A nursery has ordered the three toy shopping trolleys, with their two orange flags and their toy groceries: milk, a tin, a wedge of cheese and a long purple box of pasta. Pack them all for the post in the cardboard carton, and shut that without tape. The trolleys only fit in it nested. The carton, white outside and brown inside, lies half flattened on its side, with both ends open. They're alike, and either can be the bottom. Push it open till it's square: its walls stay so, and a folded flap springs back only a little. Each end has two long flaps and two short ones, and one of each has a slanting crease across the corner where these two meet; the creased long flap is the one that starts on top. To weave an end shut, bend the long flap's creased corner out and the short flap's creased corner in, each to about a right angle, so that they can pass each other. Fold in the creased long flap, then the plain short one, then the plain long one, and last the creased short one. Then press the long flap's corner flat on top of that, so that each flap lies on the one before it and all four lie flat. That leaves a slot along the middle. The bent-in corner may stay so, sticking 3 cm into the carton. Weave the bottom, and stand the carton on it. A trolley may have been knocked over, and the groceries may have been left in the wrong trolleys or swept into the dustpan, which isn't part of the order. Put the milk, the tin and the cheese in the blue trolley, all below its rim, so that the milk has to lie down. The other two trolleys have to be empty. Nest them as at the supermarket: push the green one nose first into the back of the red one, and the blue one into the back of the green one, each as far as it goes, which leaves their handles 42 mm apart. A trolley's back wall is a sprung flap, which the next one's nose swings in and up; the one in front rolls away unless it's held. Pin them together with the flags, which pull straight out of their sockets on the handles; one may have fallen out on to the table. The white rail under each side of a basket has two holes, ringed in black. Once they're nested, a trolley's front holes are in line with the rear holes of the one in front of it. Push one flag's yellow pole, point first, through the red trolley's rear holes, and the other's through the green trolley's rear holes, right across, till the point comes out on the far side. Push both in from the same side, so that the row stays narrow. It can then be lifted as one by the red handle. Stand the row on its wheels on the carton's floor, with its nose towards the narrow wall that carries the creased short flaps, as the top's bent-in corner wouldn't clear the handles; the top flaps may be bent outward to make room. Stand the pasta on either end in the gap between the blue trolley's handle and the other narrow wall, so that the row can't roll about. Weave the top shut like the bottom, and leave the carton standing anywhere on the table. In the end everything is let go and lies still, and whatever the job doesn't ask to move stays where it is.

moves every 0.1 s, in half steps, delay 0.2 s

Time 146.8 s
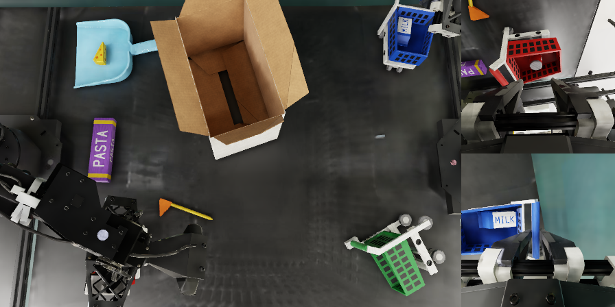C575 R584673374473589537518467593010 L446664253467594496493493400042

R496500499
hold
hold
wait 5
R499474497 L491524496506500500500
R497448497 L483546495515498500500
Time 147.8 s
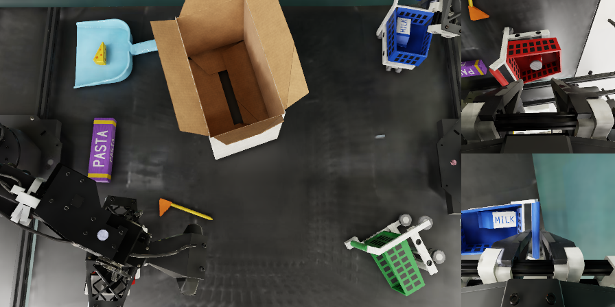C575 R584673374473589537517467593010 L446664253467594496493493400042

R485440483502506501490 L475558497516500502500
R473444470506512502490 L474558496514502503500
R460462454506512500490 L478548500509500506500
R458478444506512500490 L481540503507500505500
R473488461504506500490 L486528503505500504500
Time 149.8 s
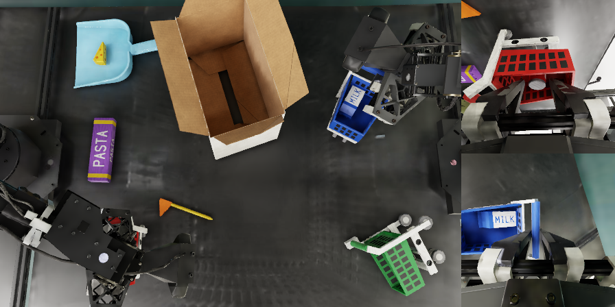C575 R556666328488590542547468582010 L441679252467594504494502400030

R460484466505510504490 L500500500500500500488
R456486459505514504490 L500500500500500500488
R447486444505514504490 L500500500500500500494
R459484462505508504490 L500500500500500500495
R459484464504510506490 L500500500500500500495
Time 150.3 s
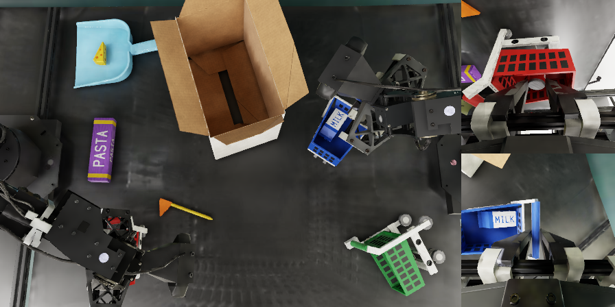C575 R548666316493590544553466578010 L440679252467594504494502400023

R455484456504514506490 L500500500500500500495
R446486442504514506490 L500500500500500500505
R460486460502508505490
R459484462502510505490
R453484455502514505490
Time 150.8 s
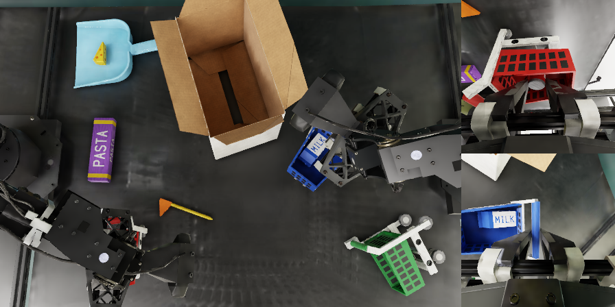C575 R541666306496589545558466574010 L440679252467594504494502400023

R446484442502516505490
R459484458502510505490
R460484460504510506490
R452484453504514506490
R446484442502516505490
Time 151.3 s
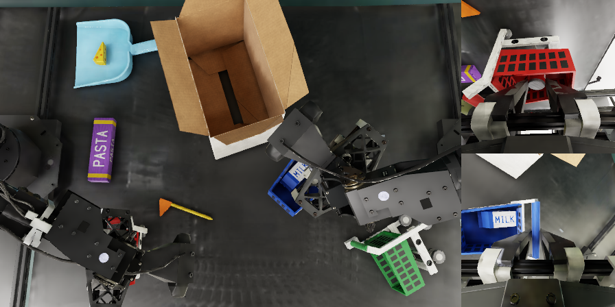C575 R533667295500589545564465568010 L440679252467594504494502400023

R460482460501510507490
R459480462501510507490
R454480453501514507490
R446482442503516508490
R459480458501510507490
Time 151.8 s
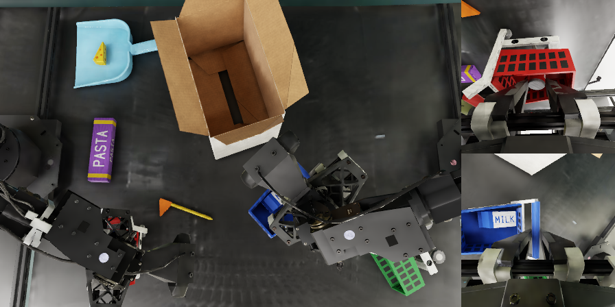C575 R524667282505589546570464561010 L440679252467594504494502400023

R462480461501510507490
R459480462501514507490
R457480463503514510490
R464480466501510507490
R471488480501508509490
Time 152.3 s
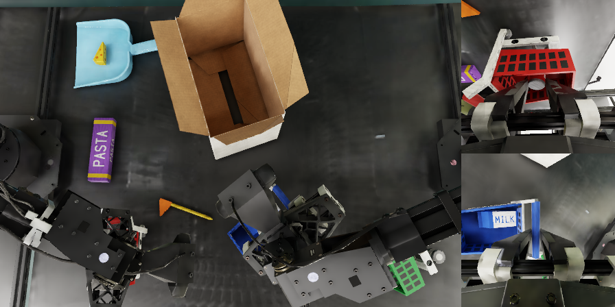C575 R517668271509588546574463556010 L440679252467594504494502400023

R478492491501506509491
R480496496501506509490
R482488501501504509490
R485486505501504509490
R487488506501502509490
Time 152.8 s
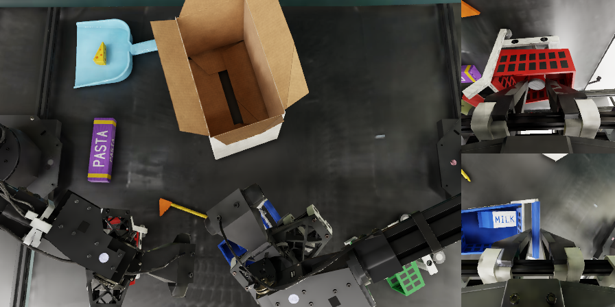C575 R515672268510588546576463554010 L440679252467594504494502400023

R489492506501502509490
R490498509501502507490
R491500511502502505490
R496498511
R497496514
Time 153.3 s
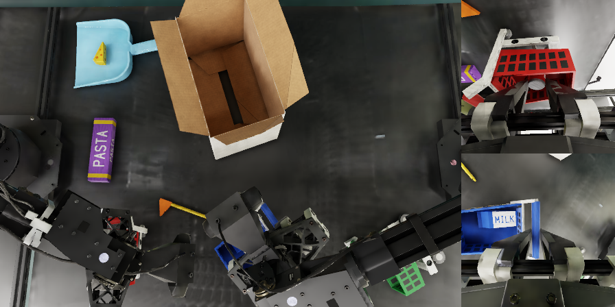C575 R514672266508589545576465554010 L440679252467594504494502400023

R497496514
R497496514501504503514
R497496514501504503514
R498494516503504503512
R497490514
R495488513
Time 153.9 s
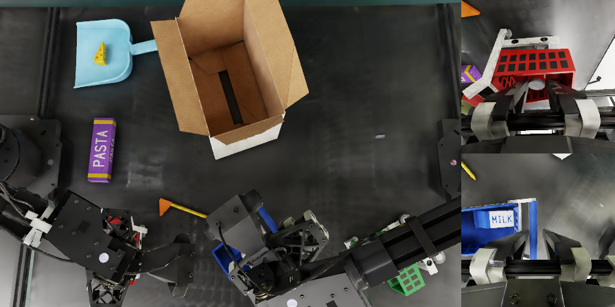C575 R515674267508588546576465554023 L440679252467594504494502400023

R497488507
R497488503
R497490503
R497490501
R498490499
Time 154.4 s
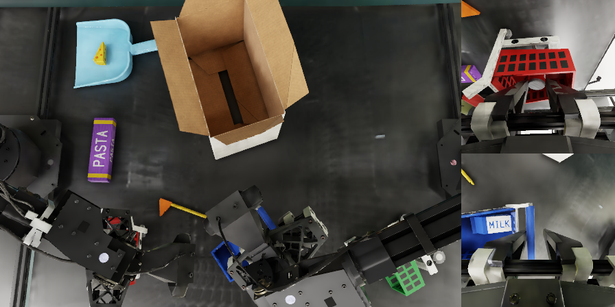C575 R514673268508588547577465553023 L440679252467594504494502400023

R500496500
hold
hold
hold
hold
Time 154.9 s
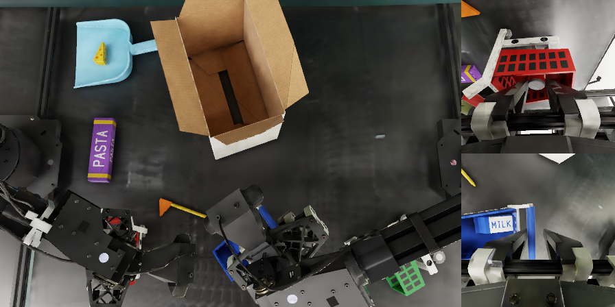C575 R514672268507588546578466553023 L440679252467594504494502400023

R498460484
R495420470499498497500
R499420465495480491500
R505444467490462483500
R510472474487450478500
R515486480486444475500
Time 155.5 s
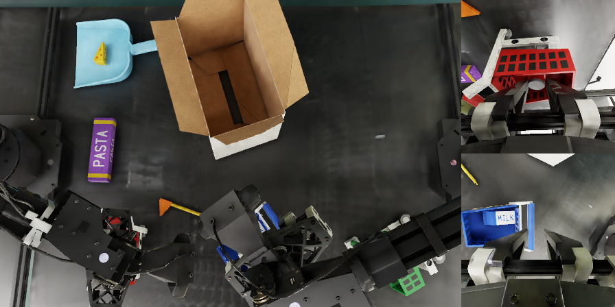C575 R514661265509589545567461563023 L440679252467594504494502400023

R518494483484440474500
R519500484485440472500
R521502485485438472500
R523504486487438473500
R523506486487438473500
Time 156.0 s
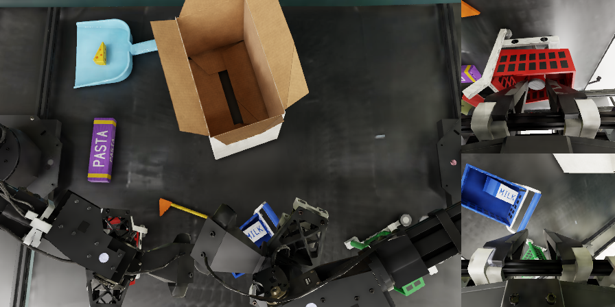C575 R517660264509591540528459587023 L440679252467594504494502400023

R523506486487438473500
R523506486484438474500
R523506486484438474500
R523506486486438475500 L506468500
R525506486486438475500 L513438499
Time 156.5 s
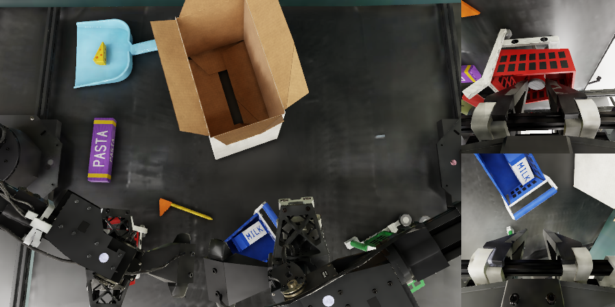C575 R521660264510593535477468592023 L440679252467594504494502400023

R526508484486438477500 L523416496499504497500
R526508484484436476500 L529410497496504494500
R524508484486436477500 L535430499495516491500
R526508484485436479500 L542450502493530491500
R526510483485436479500 L548466500492540488500
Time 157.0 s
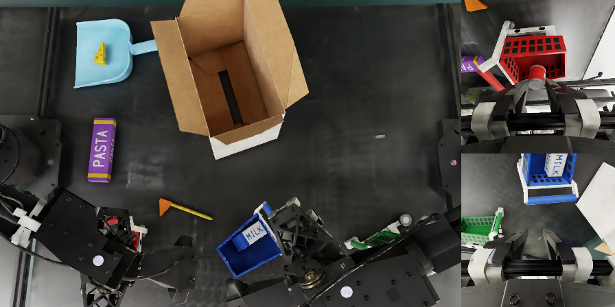C575 R526661263511595530429486569023 L444666252466594506486502401023

R526510484485436479500 L549474501494540489500
R526512484485436479500 L549480501496542490500
R526512483485436479500 L549482501497544492500
R528512483484436481500 L552480499497544492500
R530512484484436481500 L551480501497544492500
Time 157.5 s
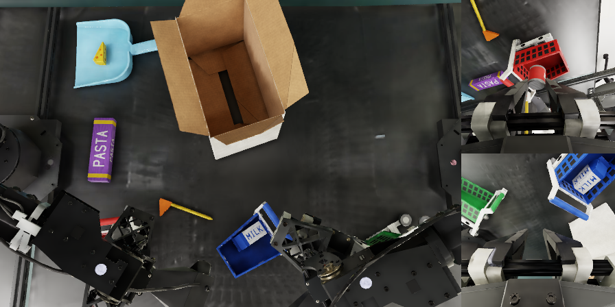C575 R530661263512596526405503532023 L452662253474596512458500409023

R528512483484436481500 L549478501497544492500
R530514484484436481500 L549478501499544493500
R531514482484434481500 L550480499499544493500
R530514484483434482500 L550480499499544493500
R530514484483434482500 L549482496497544492500
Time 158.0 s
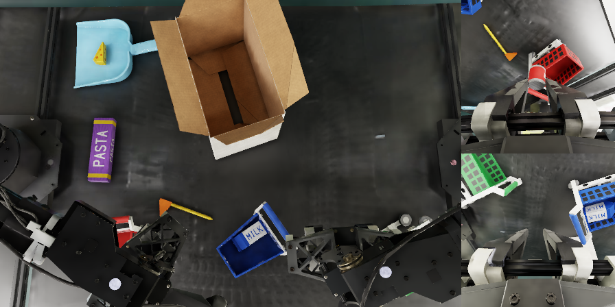C575 R536662262512597521404517477023 L462660254484597518427500432023

R530516484485434483500 L549482496497544492500
R533516483484434485505 L549484496496544494500
R535516484484434485505 L551484497496544494500
R535516484483434484500 L551484497496542494500
R532516485484434485500 L550486499497542492500
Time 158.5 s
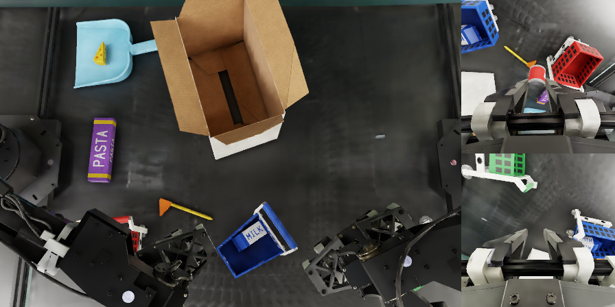C575 R541663261512598517426520435027 L470658255491597520409501459023

R534518486484434485500 L551490501497542492500
R534518486484434485500 L551490501496542494500
R536518486484434487500 L552492499494542493500
R536520486486434488500 L552492499494542493500
R536520486486434488500 L552494499495542491500
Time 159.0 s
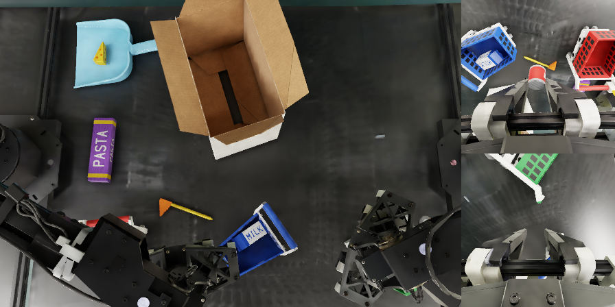C575 R546664260512599512470515406028 L479658255500598520400502493023

R536520486486434488500 L552494499495542491500
R535520488485434490500 L554496500495544491500
R537520489485434490500 L553496502495544491500
R526518489490458492500 L553498502496542490500
R517516490496482494500 L551498501496542490500
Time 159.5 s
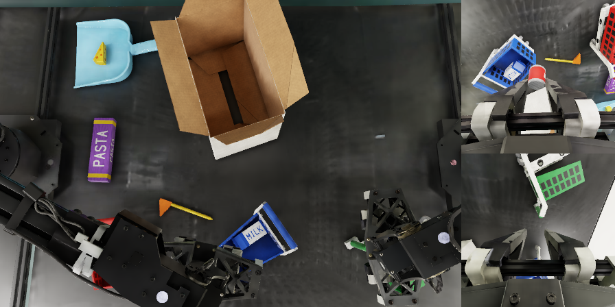C575 R553665259511599507523504403028 L489660255510598515405505531023

R511514489499494493500 L551496501496542490500
R511514489499494493500 L553494502497542490500
R508514490499496493500 L550494503498542488500
R508514490500496494500 L551494501498542488500
R507514494500496494500 L550494503501540487500
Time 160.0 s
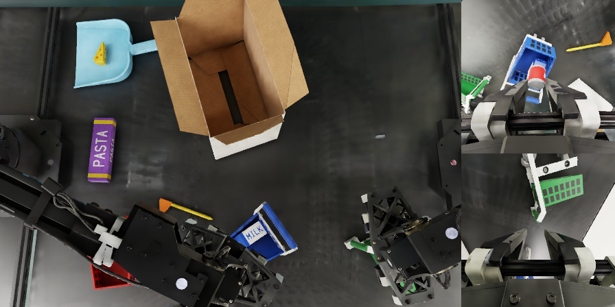C575 R554666259511599505527502404028 L498662256518598510420508559023

R506512496 L550494503501540487500
R503506499 L542504504500530489500
R502504501 L532514502499520491500
L519508501499510493500
L508502501500504496500
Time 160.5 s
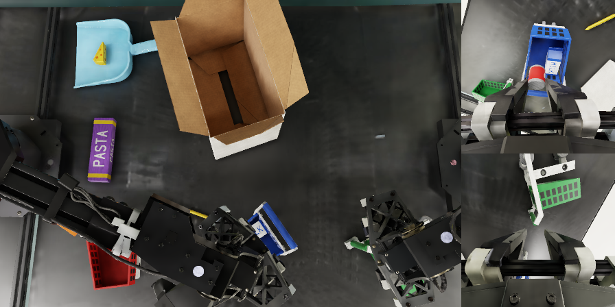C575 R554667258513599506529502404028 L506665257526597505439512579023

L504496501
L503494503
L504494501
L504494501
L504494501
L504494501
L504494501
L502494501
L500494500
L501494498
hold
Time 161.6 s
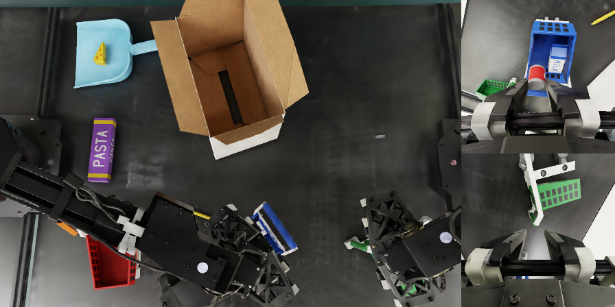C575 R555667258513599506529502404028 L507666257527596505441513580023

L501496498
L501494498
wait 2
L501496498
L501496498
L501496498
L501496498
hold
L506506507
L512514513
L510514513
L511520515
L508528512
L507530509
L503532508
L502534505
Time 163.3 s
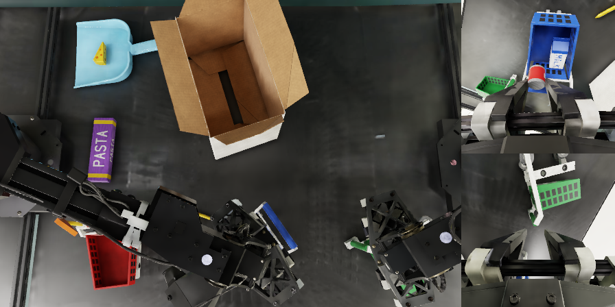C575 R555667258513599506529502404028 L510667259529596504441515580023

L501532503
L499536504
L500538504
L498536506
L495534507501500507500
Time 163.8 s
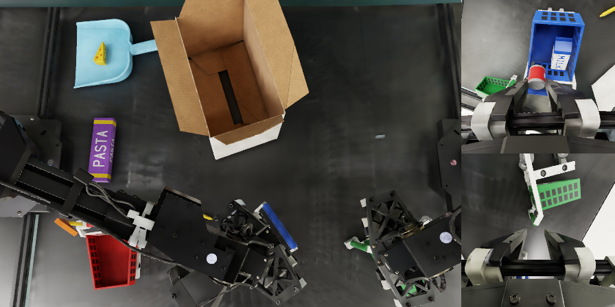C575 R555667258513599506529502404028 L511669259530595503442515580023

L493530508501498507500
L493530508501498507500
L493528506502498505500
L493528506502498505514
L496520505502500505508
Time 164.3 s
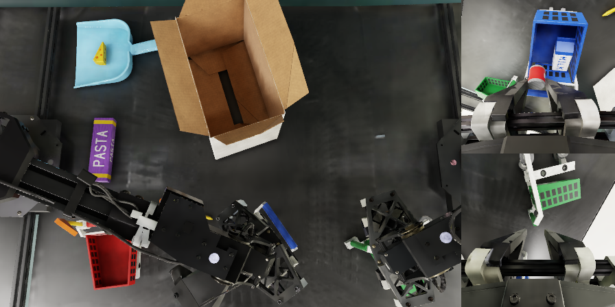C575 R555667258513599506529502404028 L511671259529596504442515580025

L496512505
L497508503
hold
hold
hold
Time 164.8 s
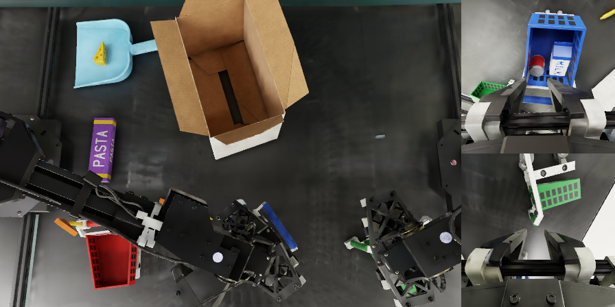C575 R555667258513599506529502404028 L510673260527596505441513580031

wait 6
L489458500498494499500
L480416503497490501500
R491520496509498489500 L448400518490460503500
R483538493521496476500 L425398530484434502500
R474548490525496469500 L402418540483418504500
R470548488525494469500 L393434547486412507500
R468546487525494469500 L387444549488412508506
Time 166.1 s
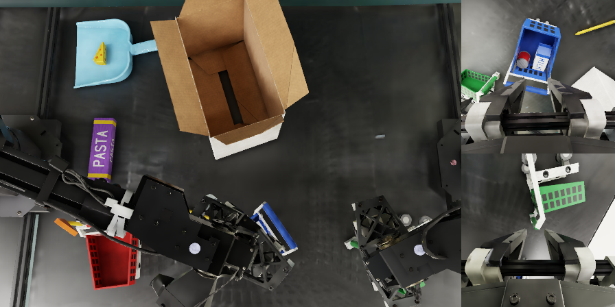C575 R553673258526595515531507405028 L497660264519598506417513554031

R469546485525494469500 L385450551490412509506
R478526489516496481500 L391458557491412507505
R488508493507498492500 L397466562493410506500
R491496494 L410478574494410504500
R493492495 L417484578495410502500
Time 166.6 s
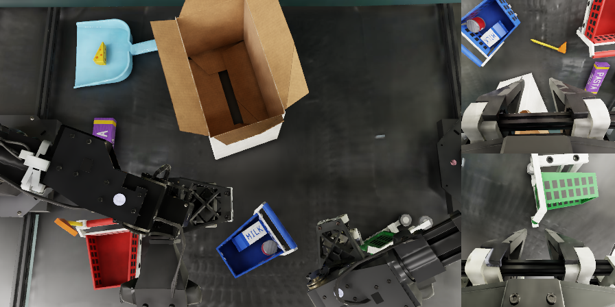C575 R549682257543585530536515408028 L473651275506599509401507485038

R493492495 L424492586494410500500
R495492496 L430498588494410498500
R498494495 L433506592495408496500
R497496497 L436512589496408494500
L437518582498408495505
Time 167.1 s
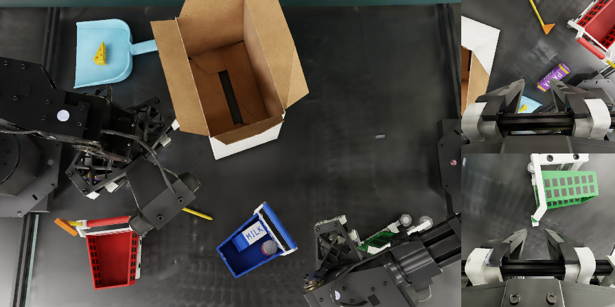C575 R548682256543585530536515408028 L455650294499600506436505423038

L436520578498410495505
L440528575498410495500
L443534576498408495500
L453542578498408495500
L458548582499408497500
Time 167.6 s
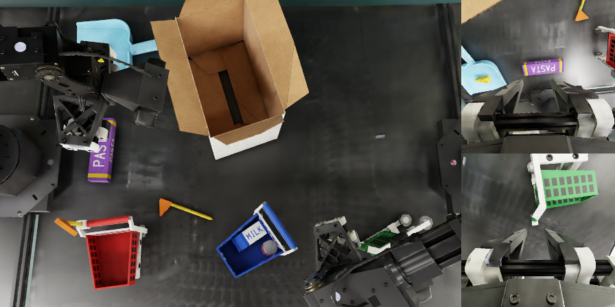C575 R548682256542585530536515408028 L442655311499600504503504400042

L463560593498408499500
L465566602500408500500
L457578612499408502500
L452582614499410502500
L441586610499412502500
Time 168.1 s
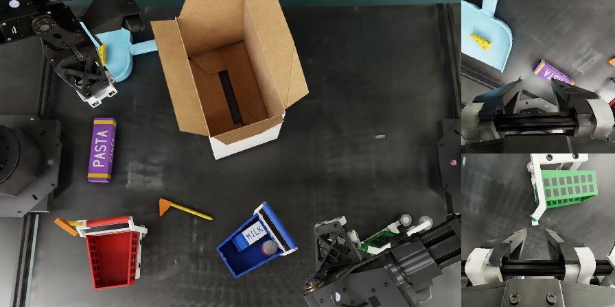C575 R548682256542585530536515408028 L433667332499600503569503428042

L433586602497416501500
L449586583500444500500
L469586567499470502500
L490556535499490502500
L496528516
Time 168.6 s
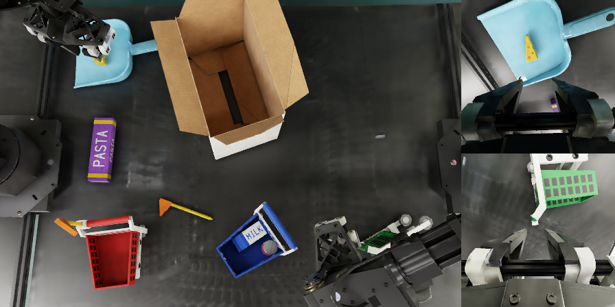C575 R548682256542585530536515408028 L422685354498600501596503473042

L500510506
L500506504
L499504504
L500504504
L499504504
L500502504
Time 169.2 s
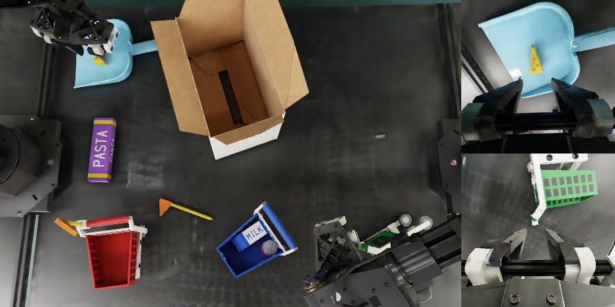C575 R548682256542585530536515408028 L422688355497600501596503474042

hold
hold
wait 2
R507512505 L502518501
R511524509 L501536498
R515524510 L501532496
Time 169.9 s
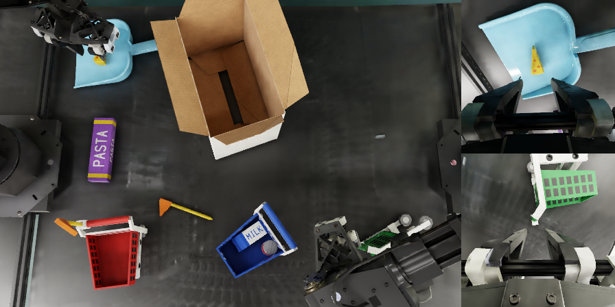C575 R548682256542586530536515408028 L422689356497600501596503474042

R519526512503500497500 L497530490
R520528515504502495500 L496528488
R521528513504502495500 L496528488
R518524509502500494500 L494520487
R517522511502500494500 L494516487
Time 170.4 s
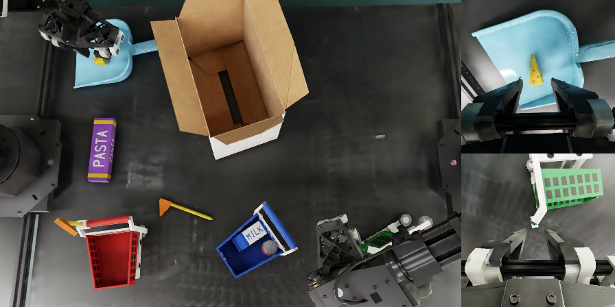C575 R550686257541586530535515408028 L423694357498600503597503474042

R517524511502500494500 L494518487
R517526511503500493500 L496520488
R519526512503500493500 L497520486
R521528513505500493500 L495518485
R519526512503500493500 L495514485
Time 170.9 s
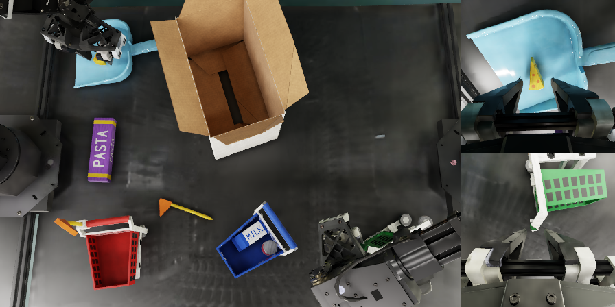C575 R551688258541586530535515408028 L423697357498600503597503474042

R515520510503500493500 L494510487
R514516508503500493500 L494508487
R513516510505500493500 L494506487
R513516510505500493500 L494506487
R513516510503500493487 L494506487497500501487
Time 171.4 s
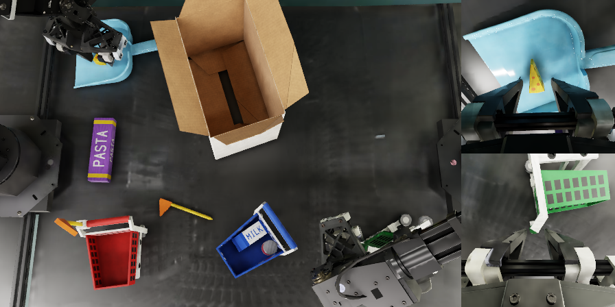C575 R551689258541586530535515408028 L423698357498600503597503474042

R510512506502500494487 L497504490497500501487
R507506505501500498492 L499502493498500499492
R504504501 L498500495
hold
hold
